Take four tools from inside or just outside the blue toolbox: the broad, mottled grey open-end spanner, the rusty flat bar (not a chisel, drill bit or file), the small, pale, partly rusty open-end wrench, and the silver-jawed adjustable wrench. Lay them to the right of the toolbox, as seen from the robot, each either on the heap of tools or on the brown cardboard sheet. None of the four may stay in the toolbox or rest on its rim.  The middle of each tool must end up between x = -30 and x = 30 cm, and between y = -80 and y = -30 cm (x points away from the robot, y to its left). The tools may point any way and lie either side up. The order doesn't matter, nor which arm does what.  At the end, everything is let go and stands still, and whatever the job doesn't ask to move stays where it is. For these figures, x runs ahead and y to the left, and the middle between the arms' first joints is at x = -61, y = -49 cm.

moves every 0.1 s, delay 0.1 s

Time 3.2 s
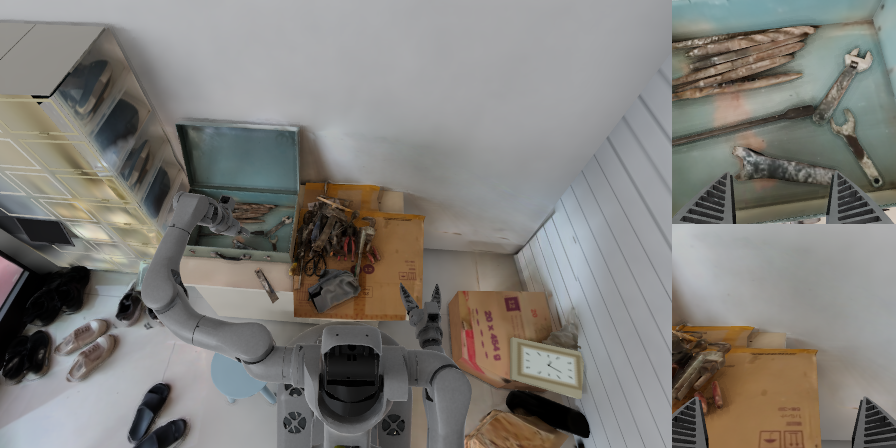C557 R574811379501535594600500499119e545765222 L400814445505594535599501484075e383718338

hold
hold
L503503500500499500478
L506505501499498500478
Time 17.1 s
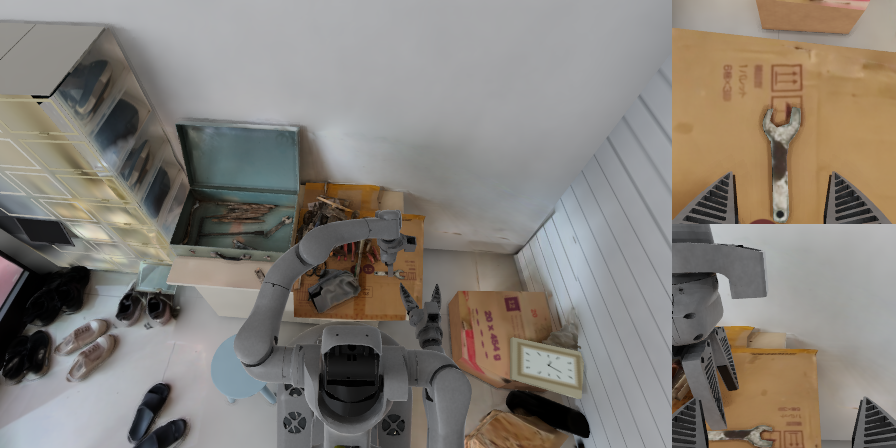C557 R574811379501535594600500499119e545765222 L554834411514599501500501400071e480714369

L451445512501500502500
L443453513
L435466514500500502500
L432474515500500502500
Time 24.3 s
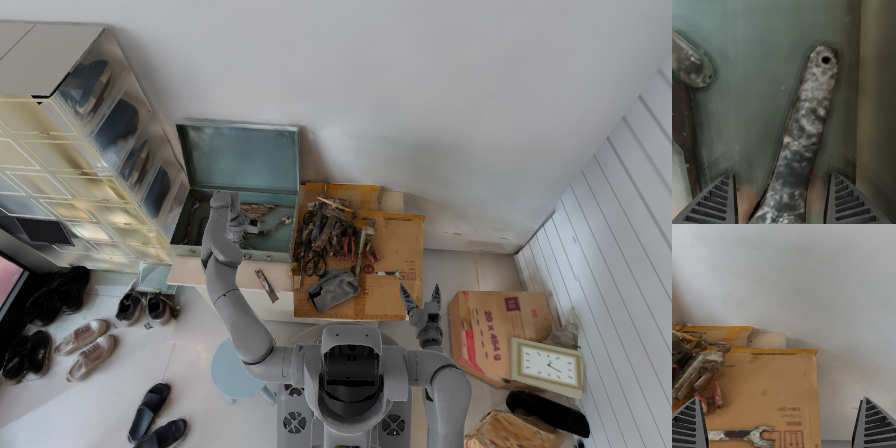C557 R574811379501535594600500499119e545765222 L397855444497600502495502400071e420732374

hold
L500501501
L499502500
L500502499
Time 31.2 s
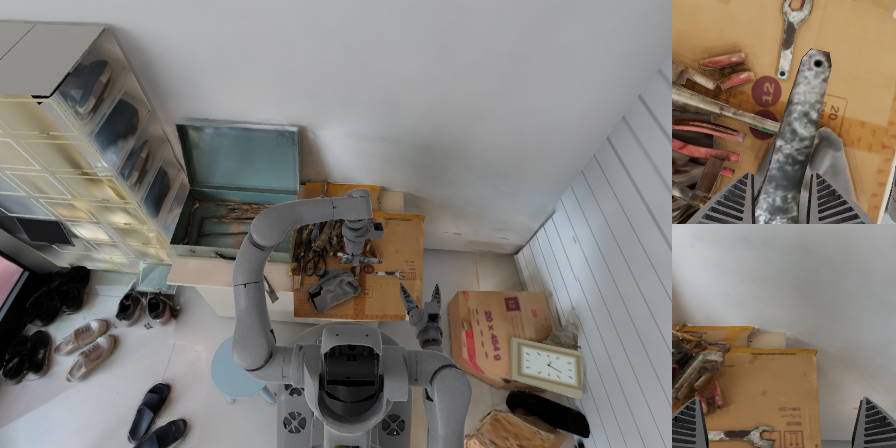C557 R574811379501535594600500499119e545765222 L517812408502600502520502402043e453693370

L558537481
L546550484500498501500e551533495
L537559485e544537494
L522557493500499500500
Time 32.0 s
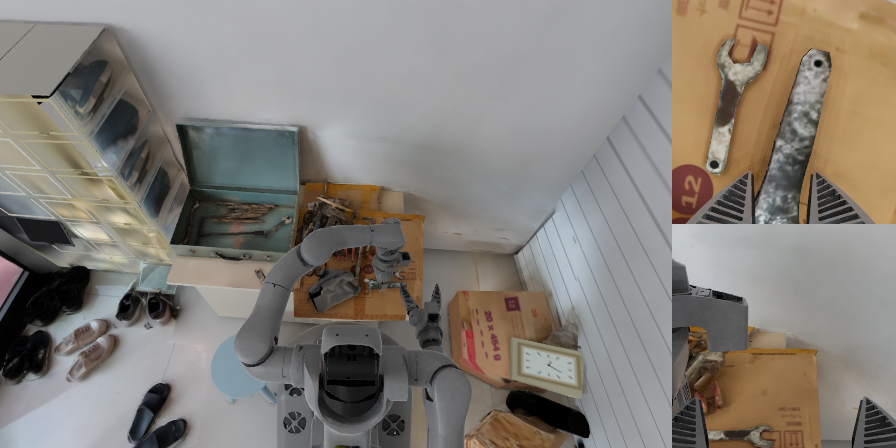C557 R574811379501535594600500499119e545765222 L544847398501600501525501403043e483717368

L499510501e508499495
L502502502
L501502502
hold
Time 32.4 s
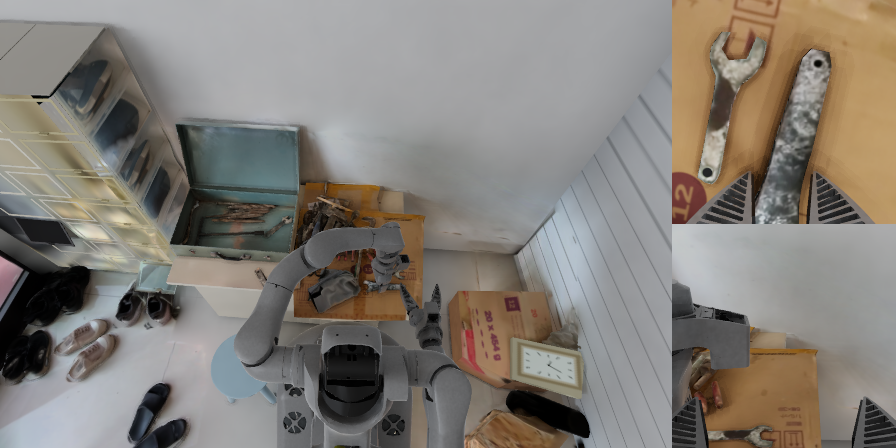C557 R574811379501535594600500499119e545765222 L544852398501600502525502403043e485718367

hold
hold
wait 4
L500500500500500500514
L500499500500500500512
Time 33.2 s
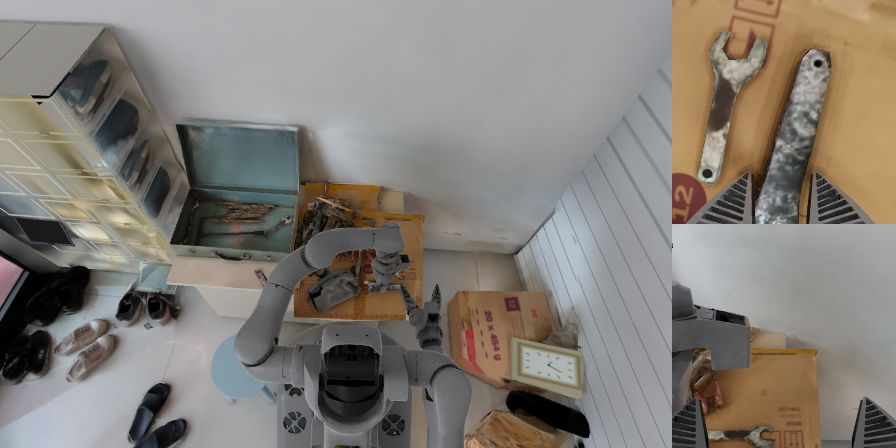C557 R574811379501535594600500499119e545765222 L544852398501600502525502403045e485718367

L500489500500500500508
L500478500
L496458502501498499500
L491443505501497498500
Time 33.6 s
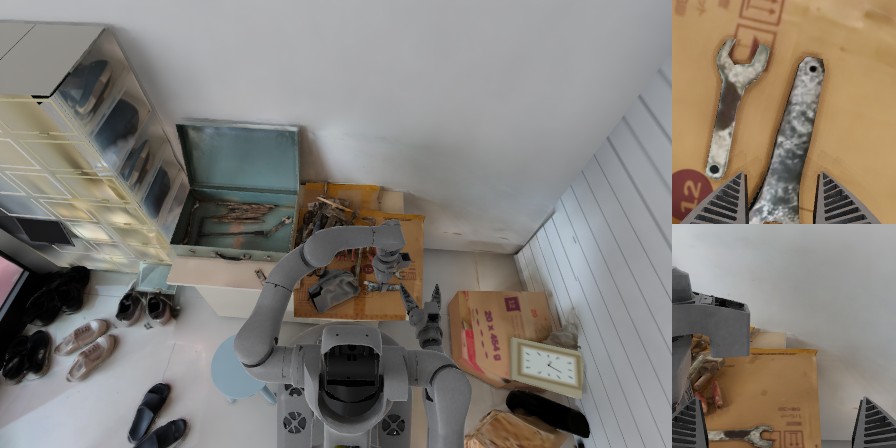C557 R574811379501535594600500499119e545765222 L545849398501600502525502403054e485716367

L476438518503495497500
L466439525504494496500e456449498
L453449533504493495500e449453497
L450455539505493494500
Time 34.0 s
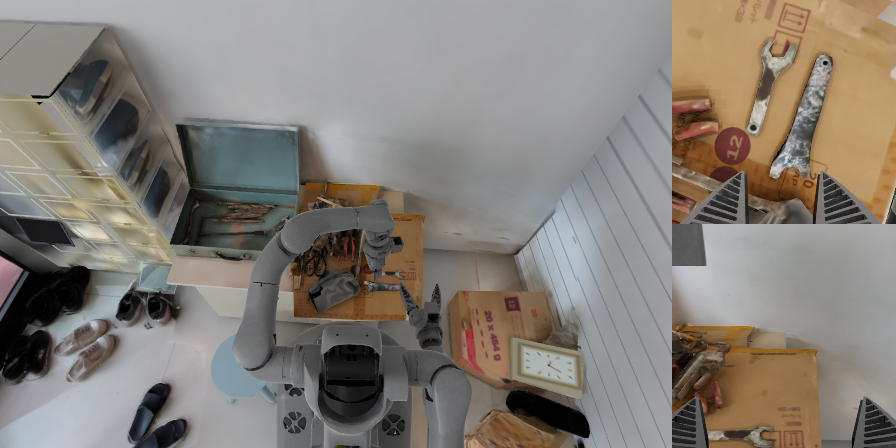C557 R574811379501535594600500499119e545765222 L535824404506600505532502405054e468699368

L445468540504492494500
L441476541504492493500
L440485540504491493500
L440489540504491492500e445496491
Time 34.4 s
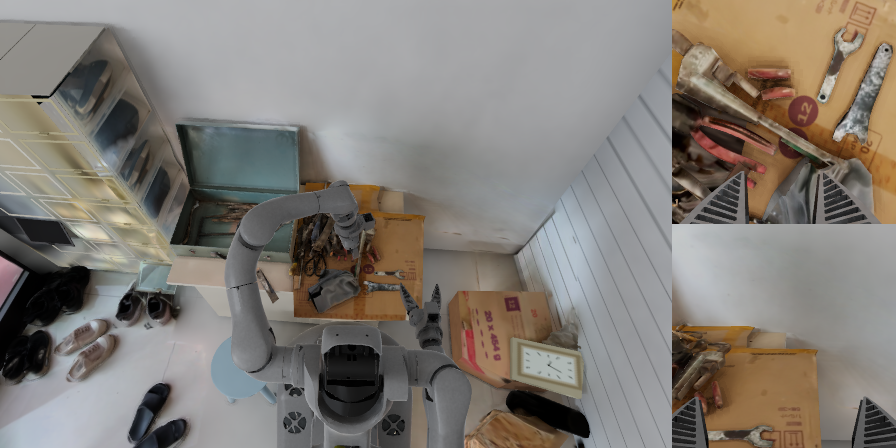C557 R574811379501535594600500499119e545765222 L516813419513599511540505408054e448690368

L441493539504491492500e449501490
L443492541504491492500
L441497539504491492500
L441497540504491492500
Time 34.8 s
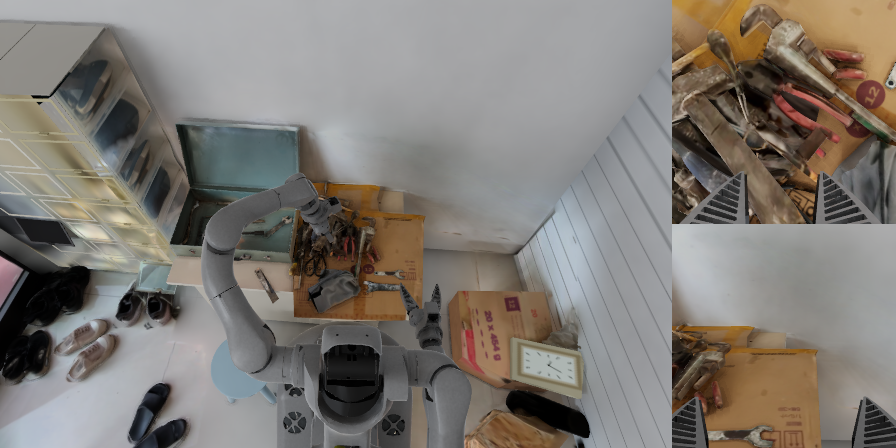C557 R574811379501535594600500499119e545765222 L490811439522596519552505415054e426691365

L441499540504491492500
L441501541504491492500e468522494
L440507540504491493500e473527498
L440515537503491493500
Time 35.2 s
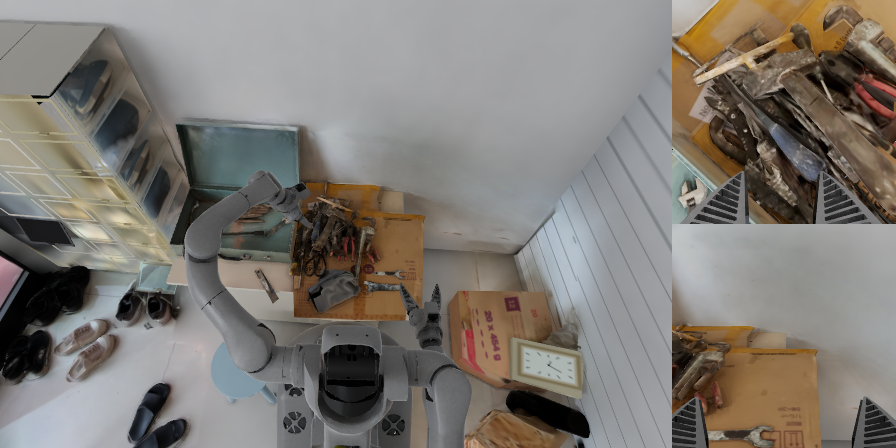C557 R574811379501535594600500499119e545765222 L466810457528592528562504422054e413697363

L444524536502492493500
L445532535502493494500
L455548527502494496500
L465559521502494496500e505551516
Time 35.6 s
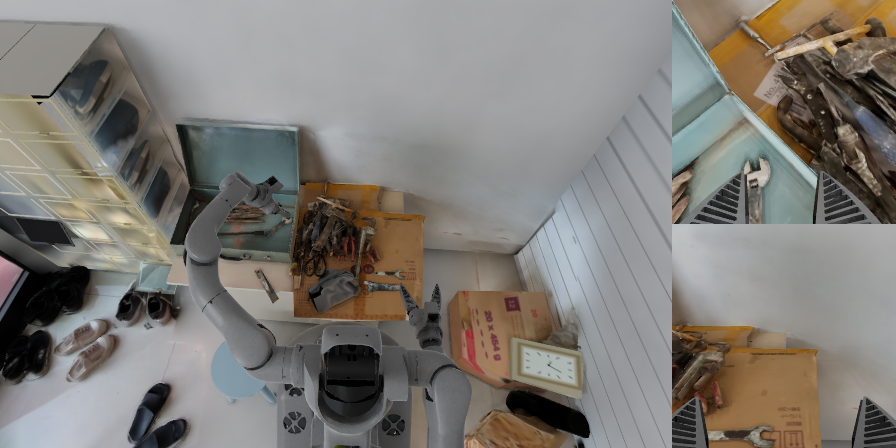C557 R574811379501535594600500499119e545765222 L444819473533588534570501429054e410710366

L482559510501496497500e506548512
L490561498499498498500
L499542499
L502528500
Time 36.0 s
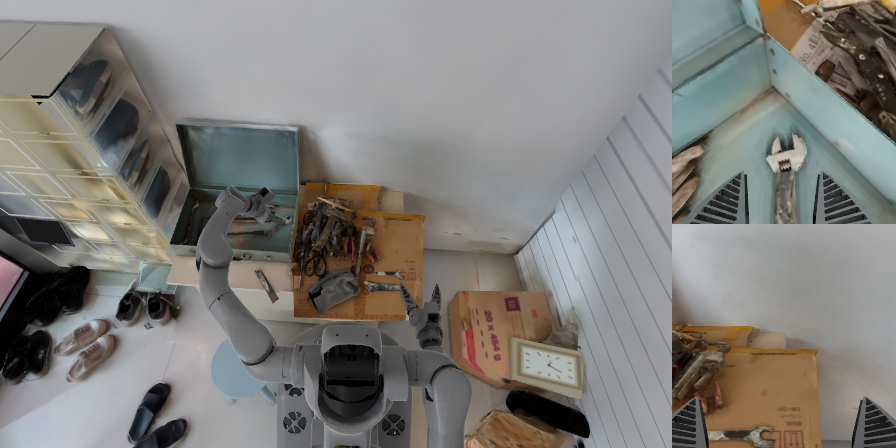C557 R574811379501535594600500499119e545765222 L435840477534586537573501432054e413726371

L504513500
L503504500
L503499501
L503498502
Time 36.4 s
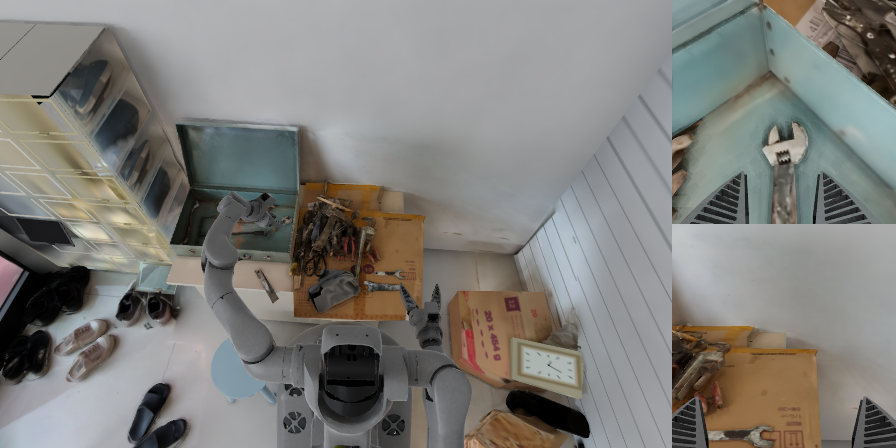C557 R574811379501535594600500499119e545765222 L435845477534586537573500432054e415730372

L503498502
L503498501
L502499501
hold
hold
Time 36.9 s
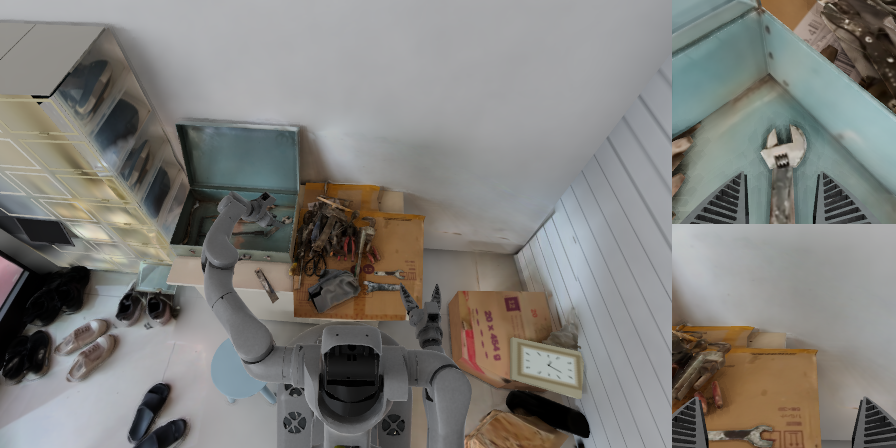C557 R574811379501535594600500499119e545765222 L436845477535586537573500432054e415730372

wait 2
L500502500500500500496
L501504500
L501505499
L501506499
L501506500
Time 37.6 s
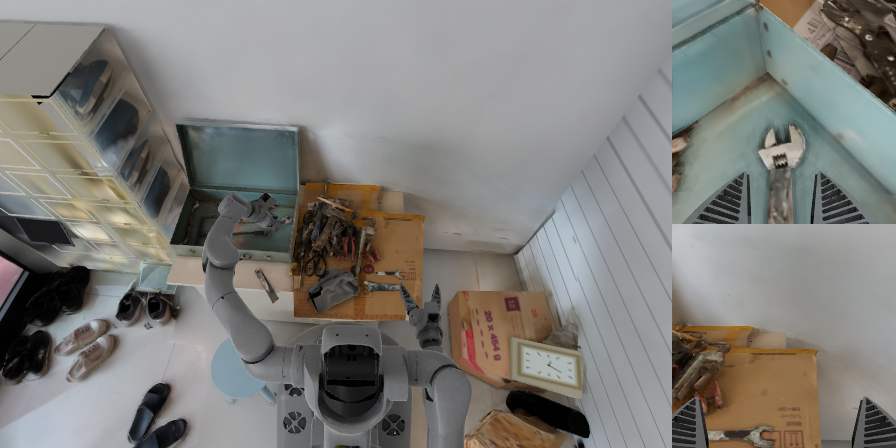C557 R574811379501535594600500499119e545765222 L437846477535586537573499432050e416731372

L501506500
L501505501
L500505501
L500505501
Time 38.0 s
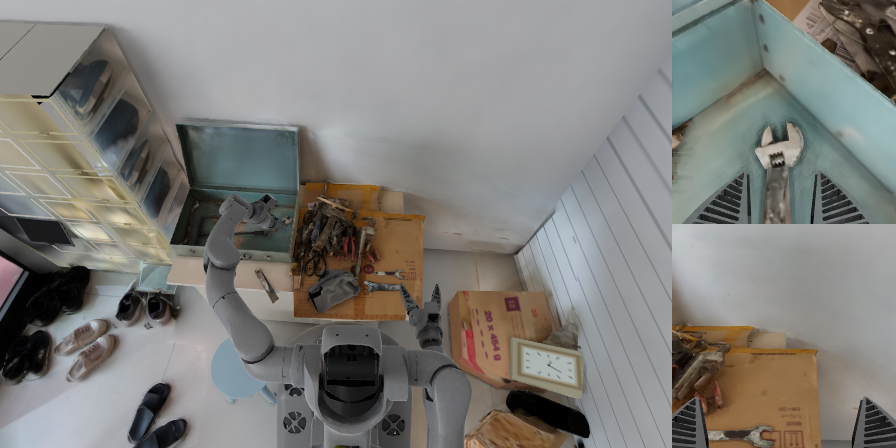C557 R574811379501535594600500499119e545765222 L437848477535586537573499432050e416733373

L500506500
L500506500
L499504501
L499503501
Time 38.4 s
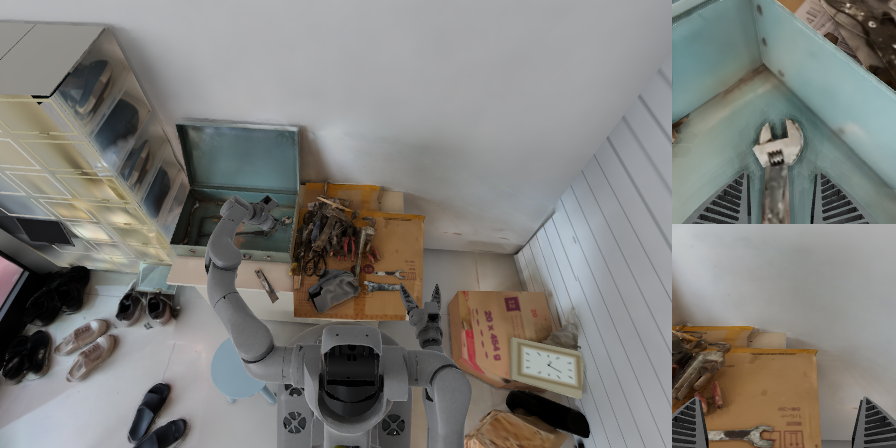C557 R574811379501535594600500499119e545765222 L437850477535586537573499432050e417734373

L500502501
hold
hold
hold
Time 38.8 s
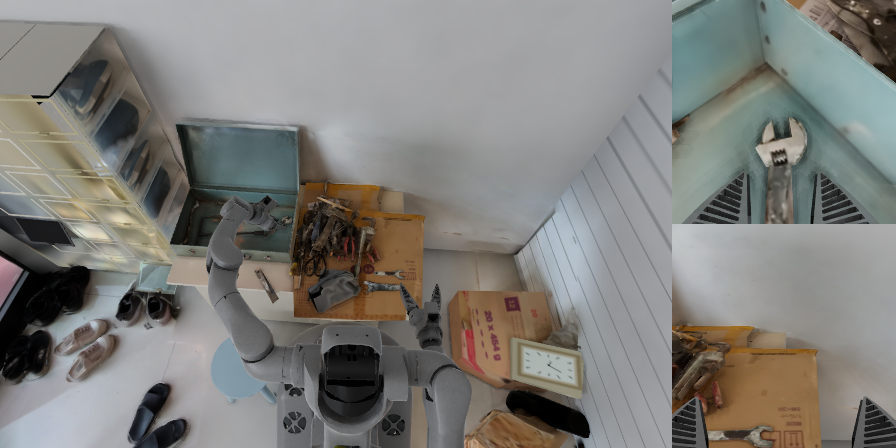C557 R574811379501535594600500499119e545765222 L437851477535586537573500432050e418735373

hold
L500500499500500500492
L500500499500500500492
L501500499500500500484
L500500500500500500484
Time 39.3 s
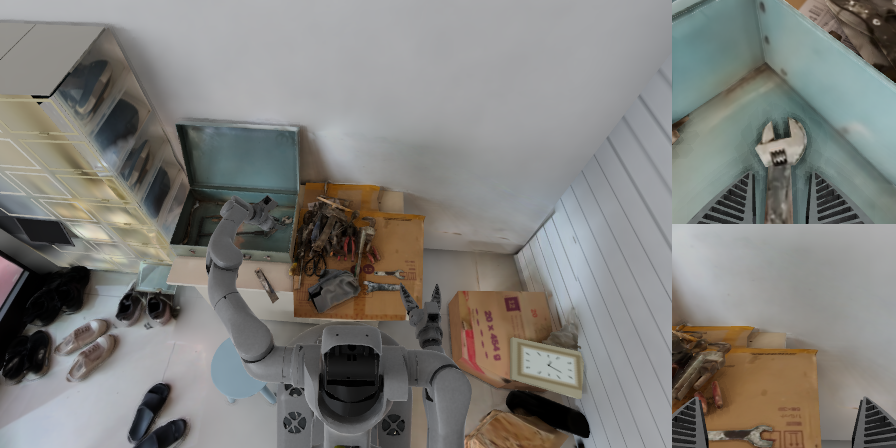C557 R574811379501535594600500499119e545765222 L437851477535586537573500432042e418735373

L500501500500500500484
L499500500500499501484
L500500500500500500486
L500500500500500500489
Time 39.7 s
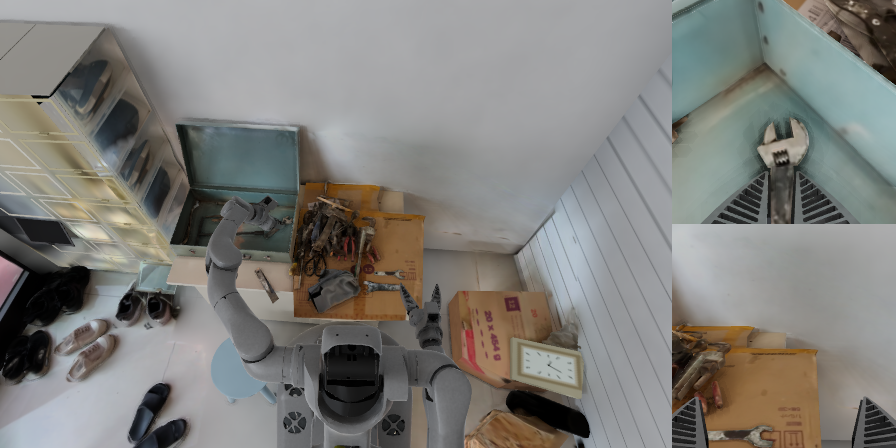C557 R574811379501535594600500499119e545765222 L437851477535586538573500432017e417734373

L499501500500500500493
L499500500500500500493
L498490501500500500493
L497479502
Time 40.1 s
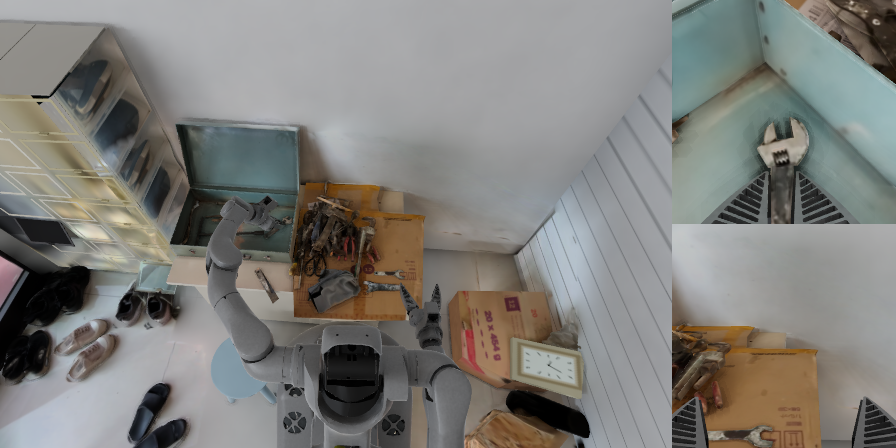C557 R574811379501535594600500499119e545765222 L437851477535586538573500432017e417735373

L494465505
L491458507
L494472506
L496489503
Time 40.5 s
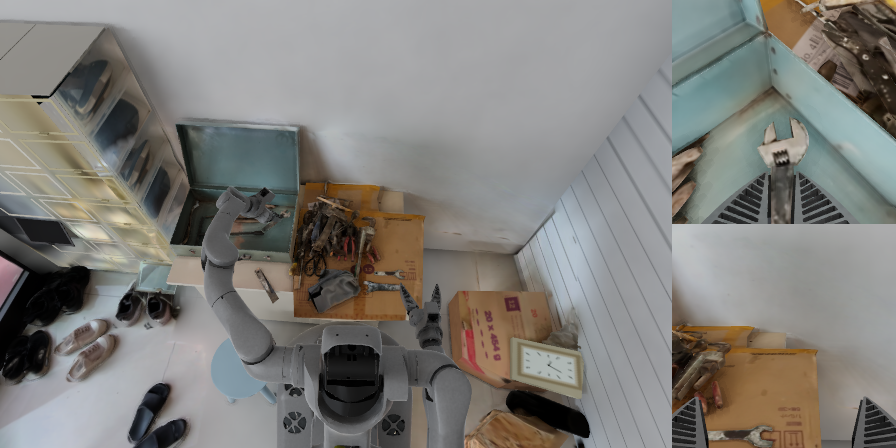C557 R574811379501535594600500499119e545765222 L436838479536586537573499432017e416728372

L497499499
L497500499
L498500499
L497500499
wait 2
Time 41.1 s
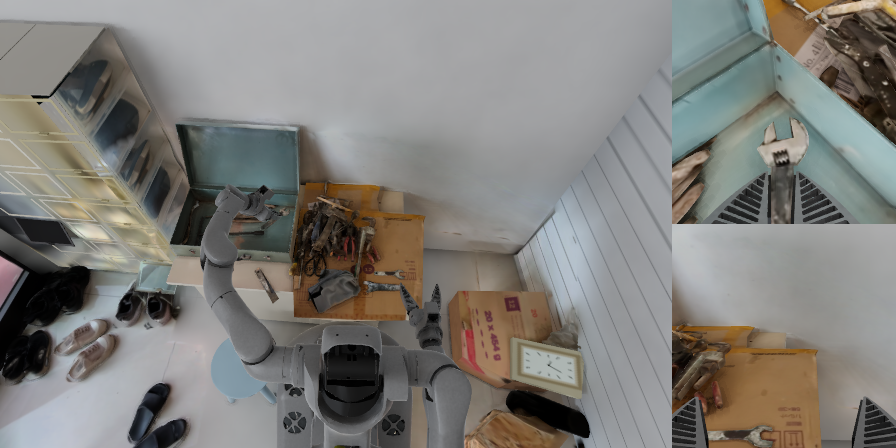C557 R574811379501535594600500499119e545765222 L435837479535586538573500432017e416726372

hold
hold
L500490500
L500479500
L503458499500501500490
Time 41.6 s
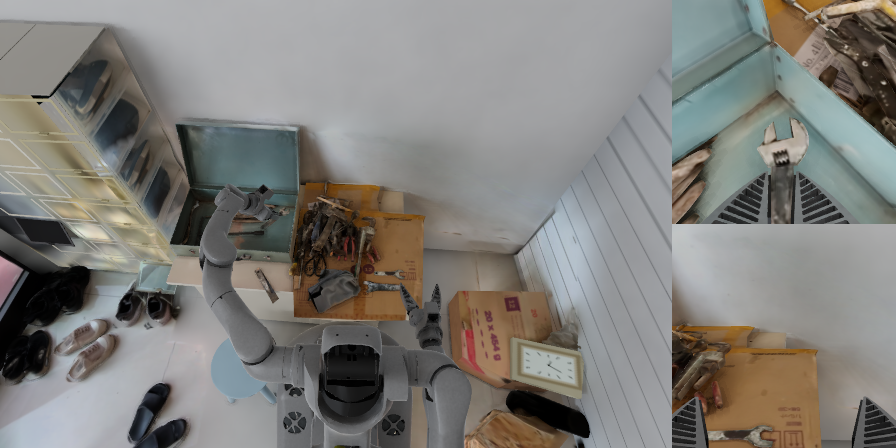C557 R574811379501535594600500499119e545765222 L435835479535586537573500432017e415724371

L506444497500502500490
L522442486501504500490
L535449474501506500490
L546464463501507499490e468478469
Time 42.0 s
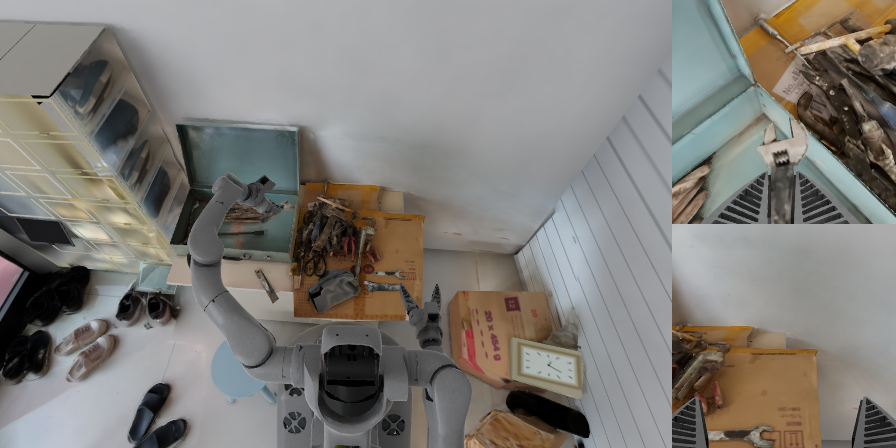C557 R574811379501535594600500499119e545765222 L441817474536586535570500429017e409713366

L551476459501508499490e471489472
L551493454500509500490
L553497455500509500490
L556497455500510499490
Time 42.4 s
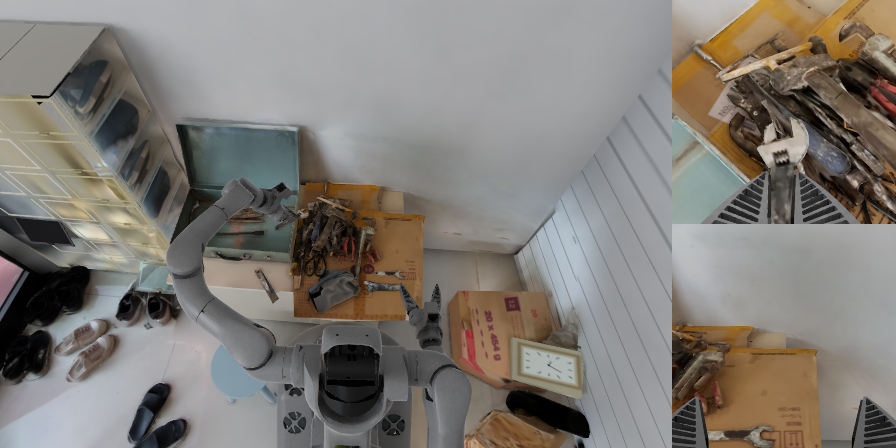C557 R574811379501535594600500499119e545765222 L461809456540586531561500421017e399707356

L556497455500511500490
L556497455500511500490e495505496
L556497455500511499490e497508500
L553507450498511500490
